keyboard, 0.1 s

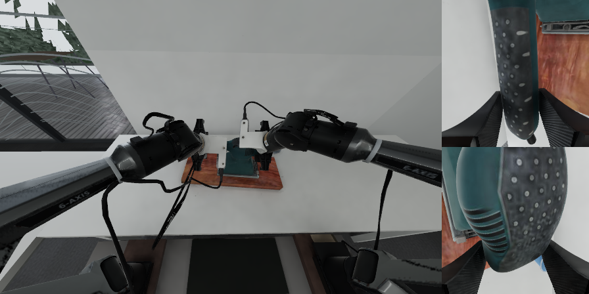R 146 346 316, -3 85 53, 5 -53 85, 61. L -65 336 319, 5 75 66, -3 66 -75, 37. Camera 526, 1 73 68, 100 -2 0

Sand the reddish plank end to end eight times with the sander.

R> d9 r1 s1 x37 L> d8 x37
